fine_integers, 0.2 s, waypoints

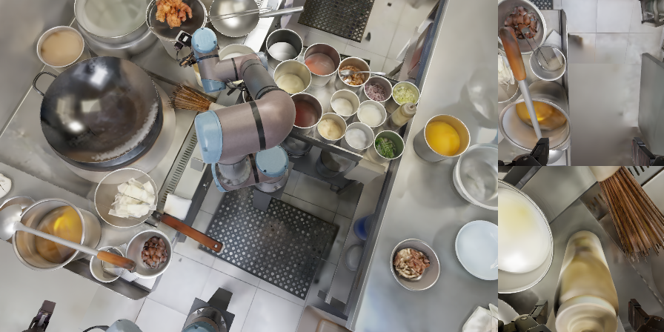R 422 -612 172, 32 -27 -91, 64 77 0, 87. L 381 365 443, 47 -1 -88, 1 100 -1, 88. Camera -41 1 1338, 9 -23 -97, -93 -38 0
42171,-61207,17220,9291,25638,-2068,8705,38116,36529,44334,76,26491,-97,8758

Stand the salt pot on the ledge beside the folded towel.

39954,-60731,25034,9243,25648,-2077,8738,38119,36531,44338,76,26490,-96,8760
